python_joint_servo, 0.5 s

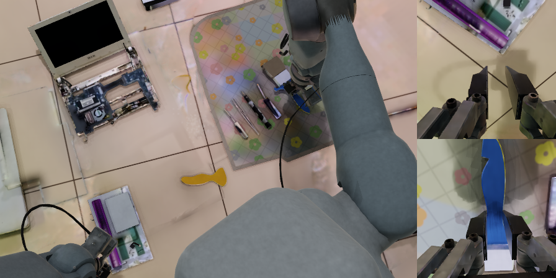R joints 18 65 -155 75 -24 2 10, 313 -433 37, -1 -1 -100, 0 100 -1, 18. L joints -33 -50 137 -116 -77 22 -16, 222 277 146, 0 0 -100, -94 -35 0, 18. Camera 102 27 1467, 17 -12 -98, -58 -81 0
right.servo_j([0.310, 1.126, -2.703, 1.312, -0.414, 0.035, 0.181])
right.gripper.move(0.018)
left.servo_j([-0.584, -0.866, 2.391, -2.017, -1.351, 0.387, -0.285])
left.gripper.move(0.018)

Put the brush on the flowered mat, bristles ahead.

right.servo_j([0.253, 1.072, -2.595, 1.242, -0.491, 0.073, 0.131])
right.gripper.move(0.000)
